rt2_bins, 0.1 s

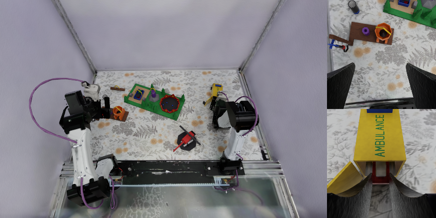R 434 -328 35, 94 -21 -26, -22 -98 0, 30. L 244 340 263, 76 -6 -64, -8 -100 0, 88. Camera -170 14 965, 51 2 -86, 0 -100 -2

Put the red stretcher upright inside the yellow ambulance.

0 131 128 128 128 128 128 254 128 128 128 128 128 128 0
